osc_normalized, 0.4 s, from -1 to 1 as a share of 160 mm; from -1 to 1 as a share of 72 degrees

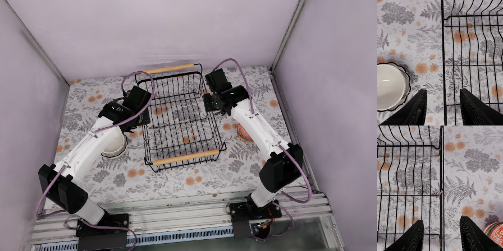R 394 -172 237, 55 7 -83, 12 -99 0, 34. L 357 131 235, 56 6 -83, 11 -99 -1, 35. Camera -128 -38 1000, 48 -3 -87, -9 -100 -2

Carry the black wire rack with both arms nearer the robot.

done
